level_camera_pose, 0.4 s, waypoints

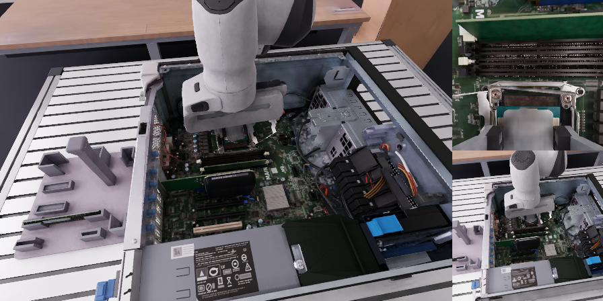R 20 380 324, 9 99 7, -99 9 -14, 39. Camera 434, 0 82 58, 100 0 0
R505595331509599507401509486039

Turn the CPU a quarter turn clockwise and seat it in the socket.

R505598331510599507401510487036
